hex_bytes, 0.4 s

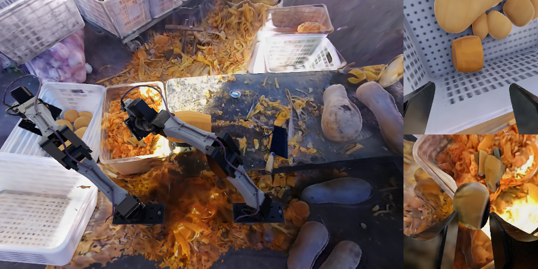R -278 802 461, -66 67 33, 57 17 80, 36. L -699 838 521, -53 81 25, 31 -9 95, 87. Camera 1193, 0 87 49, 100 0 0

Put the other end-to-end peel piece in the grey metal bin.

6CD881A657EC7F6816AA0800800800800800800000
